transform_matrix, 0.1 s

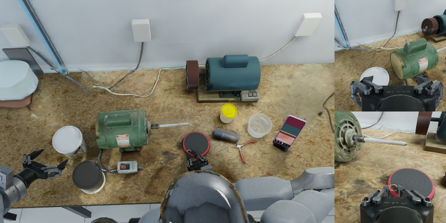R 385 -44 30, 80 27 -53, 32 -95 0, 21. L 303 456 280, 74 -30 -60, -39 -92 -1, 102. Camera -41 46 1210, 48 0 -88, -3 -100 -2
right matrix: 0.506 0.321 0.800 0.385 0.172 -0.947 0.271 -0.044 0.845 0.000 -0.534 0.030; gripper: 0.021
left matrix: 0.548 -0.390 0.740 0.303 -0.244 -0.921 -0.304 0.456 0.800 -0.014 -0.600 0.280; gripper: 0.102

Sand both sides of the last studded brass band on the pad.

right matrix: 0.503 0.318 0.804 0.387 0.168 -0.948 0.269 -0.045 0.848 0.000 -0.531 0.031; gripper: 0.019
